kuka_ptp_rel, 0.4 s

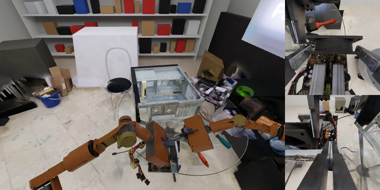R joints 2 33 23 -93 116 37 -66, 731 -162 96, 4 82 -57, 100 -4 1, 0. L joints -4 95 -44 -80 -47 76 19, 662 -129 103, -1 -66 -75, -100 2 0, 80. Base. Camera 402 -1 659, 76 0 -65, 0 -100 0

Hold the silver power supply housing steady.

R: PTP_REL {A1 0.00, A2 0.02, A3 0.00, A4 0.03, A5 -0.02, A6 0.05, A7 0.02}
L: PTP_REL {A1 0.05, A2 0.87, A3 1.37, A4 3.46, A5 0.51, A6 -0.61, A7 1.16}
L: GRIP(73.8)
SET_base({forward 0.0, left 0.0, turn_left 0.05})
